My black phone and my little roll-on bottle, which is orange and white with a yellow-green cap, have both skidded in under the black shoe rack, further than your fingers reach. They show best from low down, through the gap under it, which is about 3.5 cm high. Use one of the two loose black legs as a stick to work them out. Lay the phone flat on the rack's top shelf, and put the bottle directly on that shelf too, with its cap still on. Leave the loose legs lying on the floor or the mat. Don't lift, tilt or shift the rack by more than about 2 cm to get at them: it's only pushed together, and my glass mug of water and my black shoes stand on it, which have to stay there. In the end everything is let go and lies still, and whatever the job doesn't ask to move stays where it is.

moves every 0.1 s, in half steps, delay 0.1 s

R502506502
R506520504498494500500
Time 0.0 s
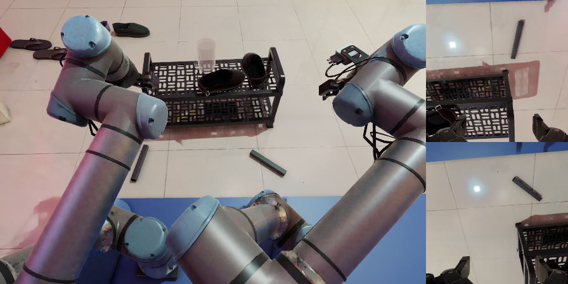C556 R591641385504588547400501506087 L444641393502588548400501503087

R513544509496488502500
R521572516496480504500
R527604520494474506500
R532634522493466508500
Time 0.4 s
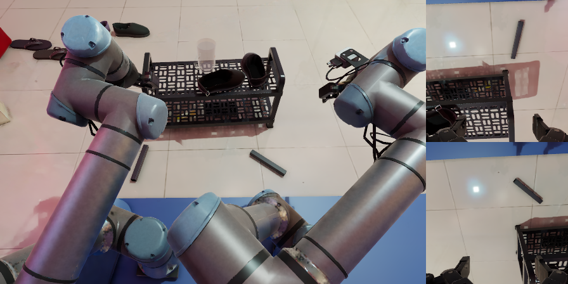C556 R593646386501589546400501500087 L444641393502588548400501503087

R533660520493460510500
R531684518495452512500
R523702512499448514500
R514716503503444516500
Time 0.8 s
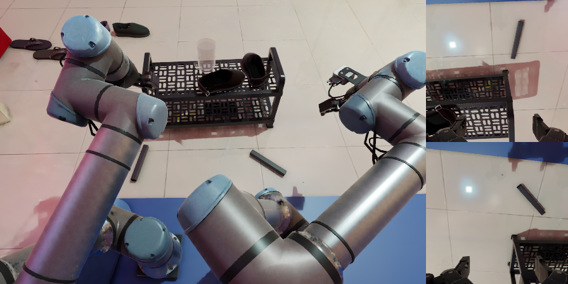C556 R596663388491590543401497486087 L444641393502588548400501503087

R502724494507442517500
R487726483513442519500
R472722476517444519500
R456714469523446520500
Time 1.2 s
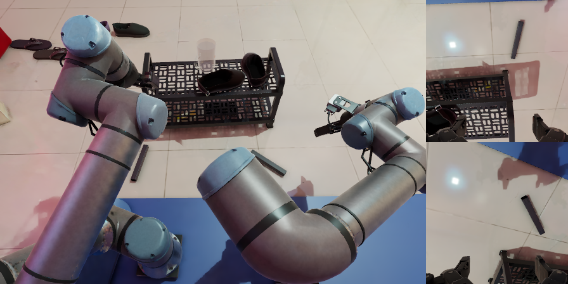C556 R597693388473588540409490460087 L444641393502588548400501503087

R441700464527448520500
R427684461531452518500
R417664458533456516500
R411644459535460517500
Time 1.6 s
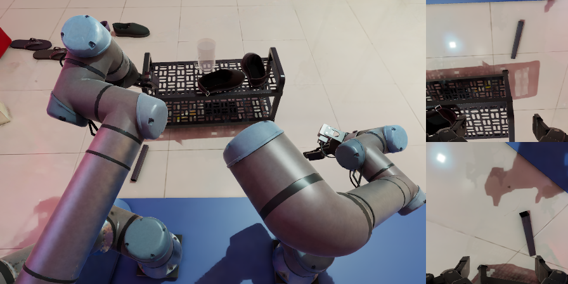C556 R590717383457580541421489440087 L444641393502588548400501503087

R406624463535466515500
R408602467535470513500
R414582472533476510500
R424564476529480508500
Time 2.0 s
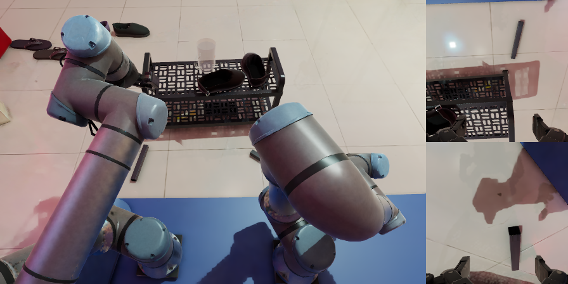C556 R581730379447572545430493429087 L444641393502588548400501503087

R437546481524486506500
R453532487518490503500
R469518492512494503500
R482510497506496502500
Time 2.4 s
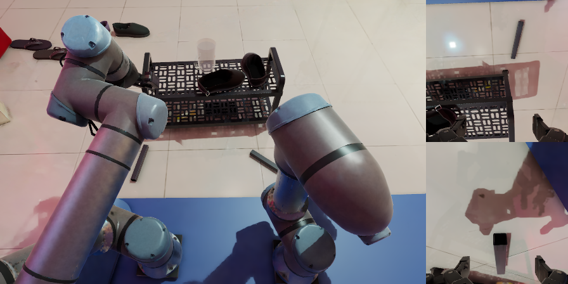C556 R573737377442566548435499424087 L444641393502588548400501503087

R490506497
R496502500
hold
hold
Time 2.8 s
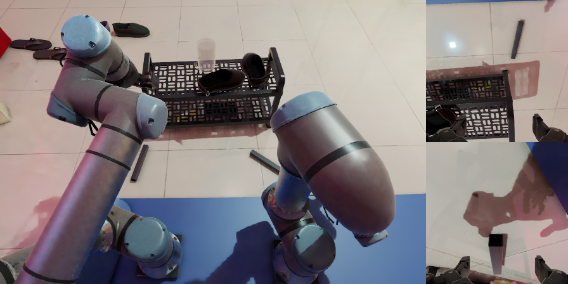C556 R571738376441564549436500423087 L444641393502588548400501503087

hold
R502508502498500498500
R508526505494498494500
R514542507493496489500
R516548507491494487500
R512538507493496489500
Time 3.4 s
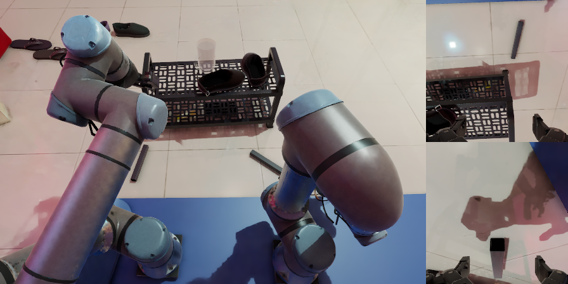C556 R572740377442566547437500423087 L444641393502588548400501503087

R510526505494496494500
R506514504
R504506502
R502502500
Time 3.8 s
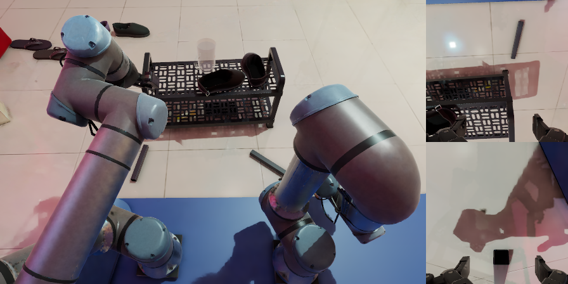C556 R573744377443569545438500421087 L444641393502588548400501503087

R502502500
hold
hold
hold
hold
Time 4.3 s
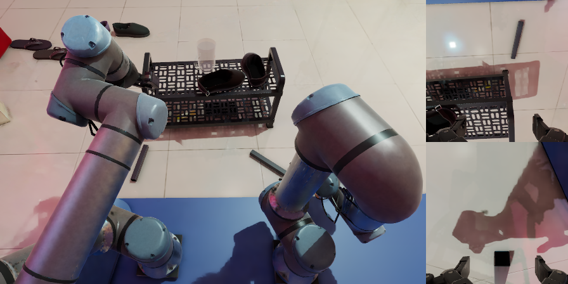C556 R573744377443570544438500421087 L444641393502588548400501503087

hold
R500498500500500500460
R500498500500500500460
R500498500500500500460
hold
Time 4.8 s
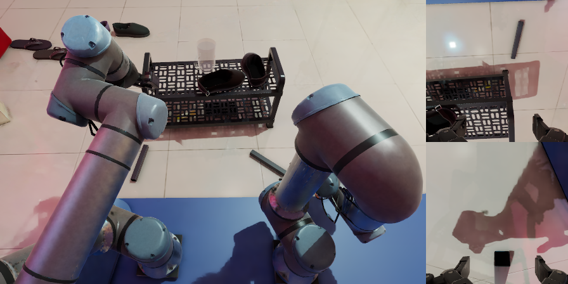C556 R573744377443570544438500421082 L444641393502588548400501503087

R500498500500500500460
R500500500500500500460
R500500500500500500460
R500500500500500500460
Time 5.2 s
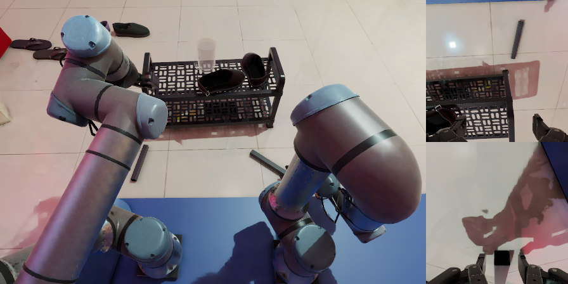C556 R573744377443570544438500421043 L444641393502588548400501503087

R500500500500500500460
R500500500500500500473
R500500500500500500478
R500500500500500500478
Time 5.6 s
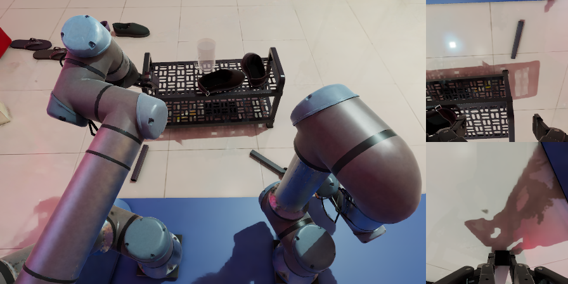C556 R573744377443570544438500421022 L444641393502588548400501503087

R500488500500500500478
R500476500
R483464509502504498490
R467454518504506498490
R444446526502506496490
R424440529502504494490
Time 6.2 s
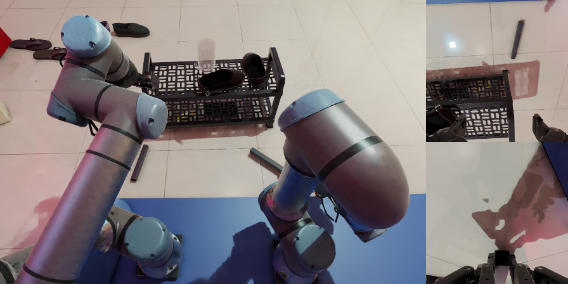C556 R571739379445570546437501422022 L444641393502588548400501503087

R420442526501502492490
R422444522499500492490
R437456517499500492490
R451466512
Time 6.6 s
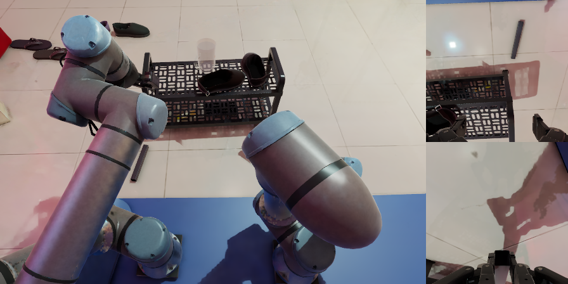C556 R563733382447571546437503423022 L444641393502588548400501503087

R467478508
R480488505
R488494501
R494498500
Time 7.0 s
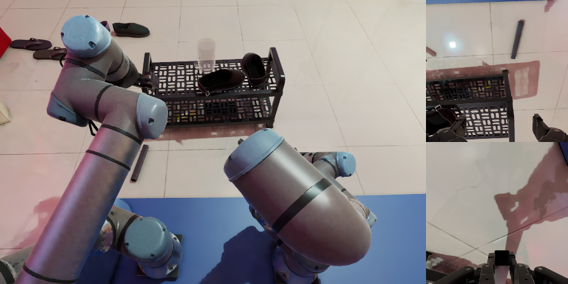C556 R559730383448572546437503423022 L444641393502588548400501503087

R496500500
hold
R496500504500498500490
R487500517498496500490
R473502536498490500490
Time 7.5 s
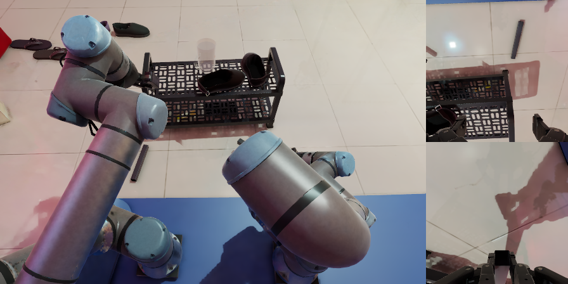C556 R558730383448573545437503422022 L444641393502588548400501503087

R456504559498486500490
R430510581498480502490
R401520597498476502490
R368532605500474504490
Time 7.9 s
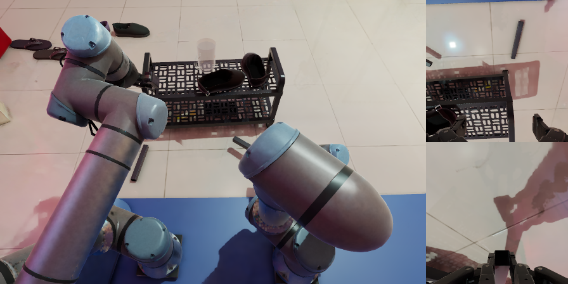C556 R552730390445573541442503419022 L444641393502588548400501503087

R340544603500472506490
R321552591500472506490
R316558573499474508490
R330556552499478508490
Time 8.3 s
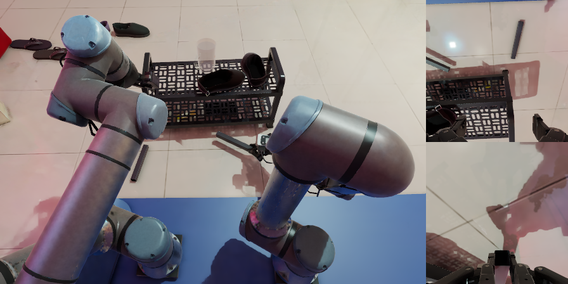C556 R533735402439572534452501412022 L444641393502588548400501503087

R363546532500484506490
R408532517500488504490
R445520508500494502490
R472512504
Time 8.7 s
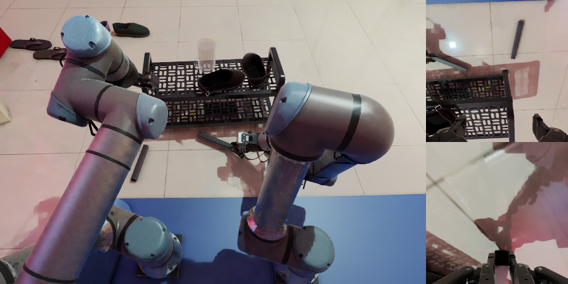C556 R518740406436570530458500409022 L444641393502588548400501503087

R488506503
R496504504
hold
hold
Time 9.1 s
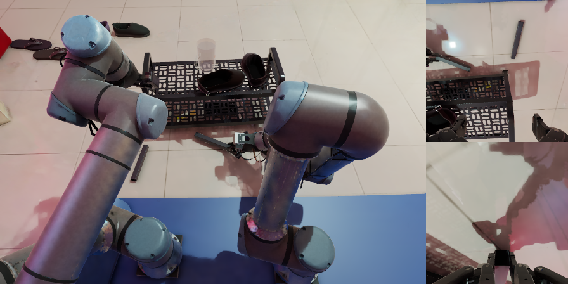C556 R516741406435570530458500409022 L444641393502588548400501503087

hold
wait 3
R498506504500506500490
R495512510500512500490
R491514515500518500490
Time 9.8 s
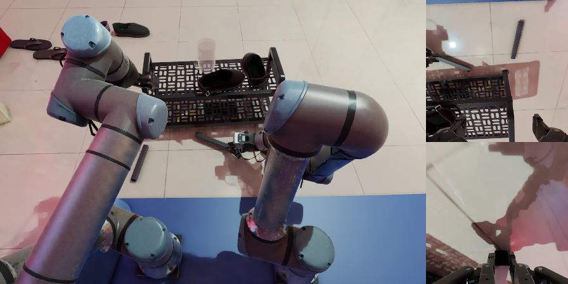C556 R516741407436570531457500410022 L444641393502588548400501503087

R487514517500520500490
R486510521500524500490
R484506525500528500490
R482504527500530500490
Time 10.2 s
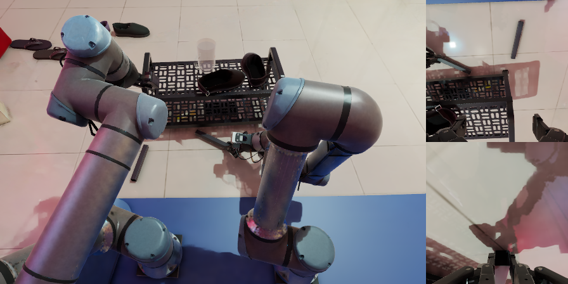C556 R515743409438570536450500413022 L444641393502588548400501503087

R482502529500532500490
R480502531500534502490
R480500531500534502490
R480500531500536502490
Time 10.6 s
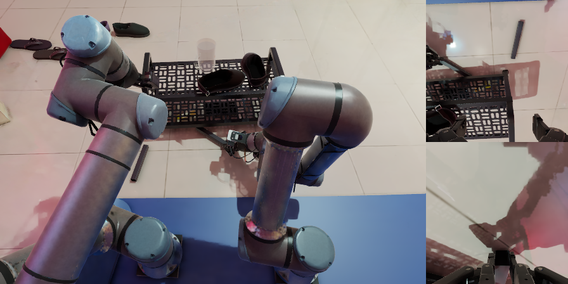C556 R513743413444570544438500422022 L444641393502588548400501503087

R480498529500536500490
R478498528500536500490
R478498528502534500490
R476498530502536500490
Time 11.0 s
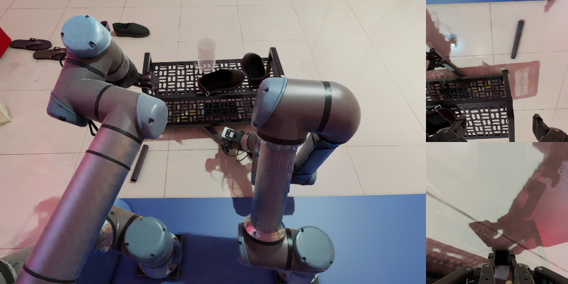C556 R510743417452571552427500432022 L444641393502588548400501503087

R476500530502536500490
R474500532500536500490
R471500534500538500490
R469498534500536500490
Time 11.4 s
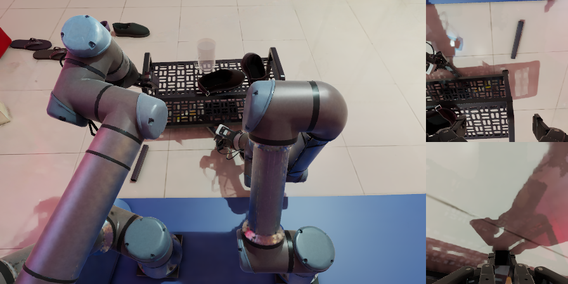C556 R508743420459570558418500442022 L444641393502588548400501503087

R467498534500534502490
R466498532500532502490
R472498524500524502490
R472498522500520500490
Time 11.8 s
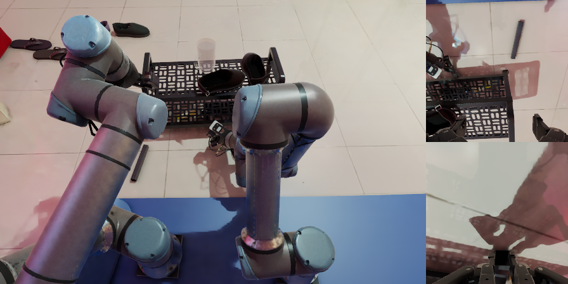C556 R504743424468570563411500454022 L444641393502588548400501503087

R474500520502516500490
R470500520500514500490
R464502521500514500490
R469500518500512500490
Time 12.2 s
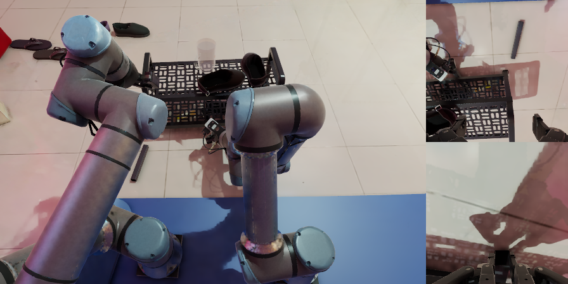C556 R501743427473570566408500461022 L444641393502588548400501503087

R471500516500512500490
R475500512500512500490
R479502509500512500490
R483502507500512500490
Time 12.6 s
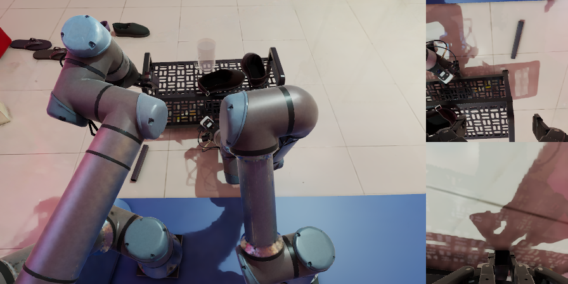C556 R497743429477570567406500467022 L444641393502588548400501503087

R488502505500514500490
R492502503500514500490
R498500500500518500490
R504500498500520500490
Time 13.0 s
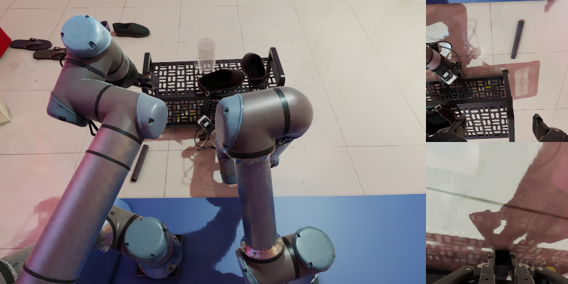C556 R496743430480570569404500472022 L444641393502588548400501503087

R512500497500522500490
R518500495500522500490
R528502496500522500490
R536502499500522500490
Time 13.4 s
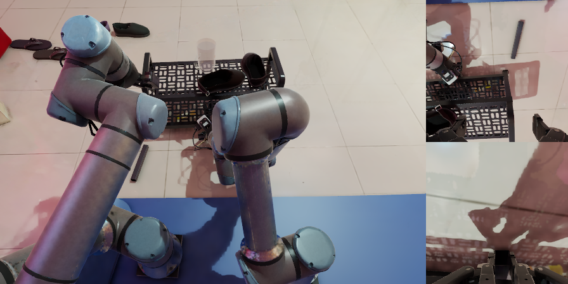C556 R497743430486570570402501480022 L444641393502588548400501503087

R538502499498520500490
R542502501498518500490
R544500503500516500490
R548498505500514500490
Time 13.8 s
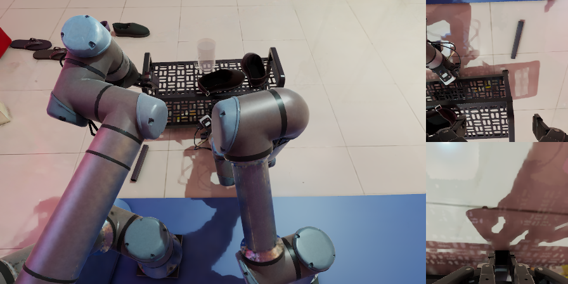C556 R502744430492570571401501488022 L444641393502588548400501503087

R550496508500514500490
R550496508500514500490
R550496508500512500490
R548496507500512500490
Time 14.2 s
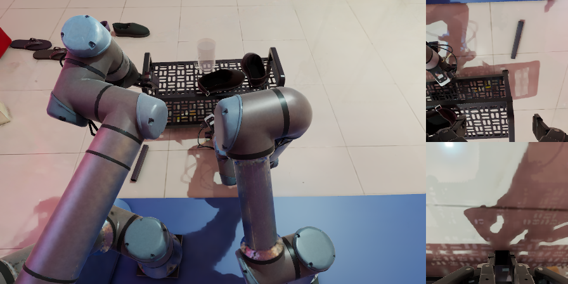C556 R508744431497570571400501495022 L444641393502588548400501503087

R548498507500510500490
R547498509500510502490
R547498509502510502490
R547496509502510502490
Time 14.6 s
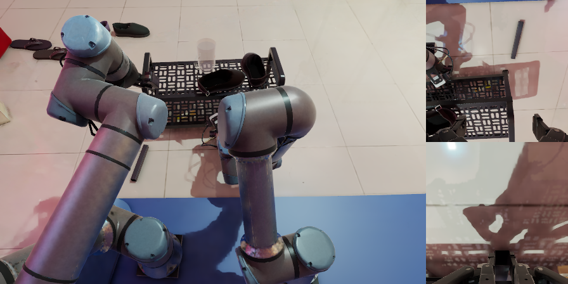C556 R513744432499570571400501498022 L444641393502588548400501503087

R549496510502508500490
R549498510500508500490
R549498510500508500490
R545498509500508500490
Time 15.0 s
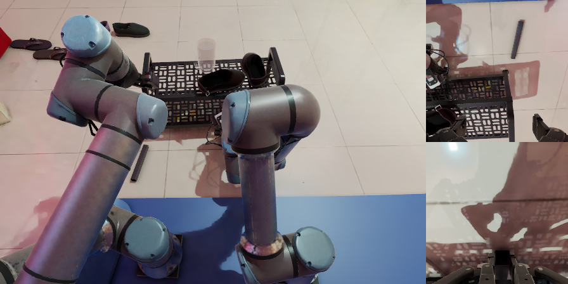C556 R519744433502570571400500503022 L444641393502588548400501503087

R543496509500508500490
R545496511500508500490
R545496511500508500490
R547498511500508500490
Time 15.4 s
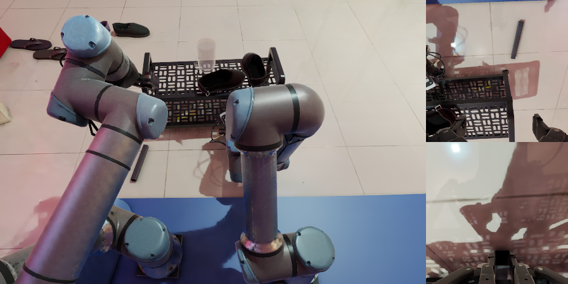C556 R524744434504570571400500506022 L444641393502588548400501503087

R537498509
R538498505
R540498503500506500490
R544496501500506500490
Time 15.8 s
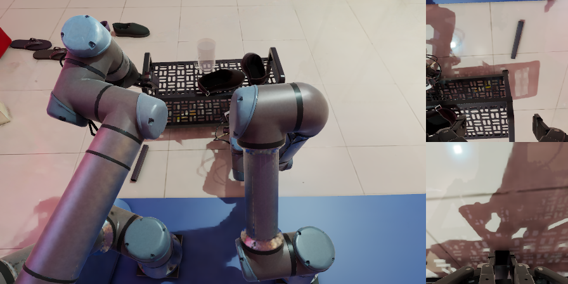C556 R529744435506570571400500508022 L444641393502588548400501503087

R546496501502508500490
R548496502502508500490
R550496502502508500490
R548498502500508500490
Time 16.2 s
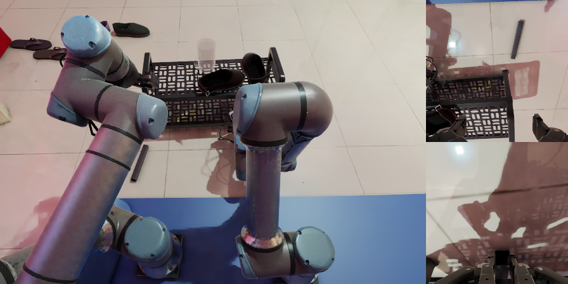C556 R535743436509570571401500512022 L444641393502588548400501503087

R544498499500508500490
R542498499500514500490
R540496497500520500490
R534496496500520500490
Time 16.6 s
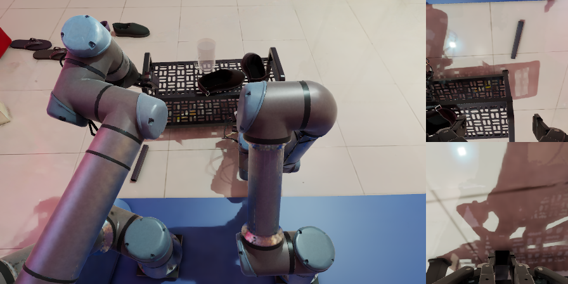C556 R541744436512570570401501516022 L444641393502588548400501503087

R532498496500522500490
R528498496500522500490
R524496498500522500490
R522496498500520500490
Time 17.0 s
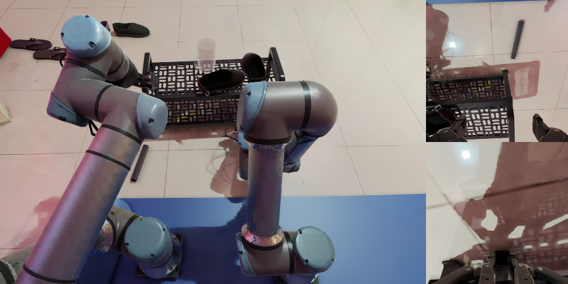C556 R544744435518570569403501524022 L444641393502588548400501503087

R520496497502520500490
R520496497502518500490
R518496497502518500490
R514498499500512500490
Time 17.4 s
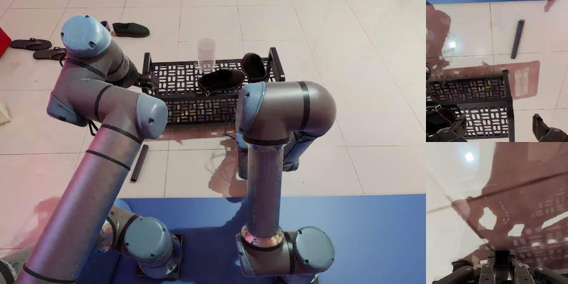C556 R547743435524570567406501533022 L444641393502588548400501503087

R512500499500512500490
R510500499500510500490
R510498499500510500490
R510498497500510500490
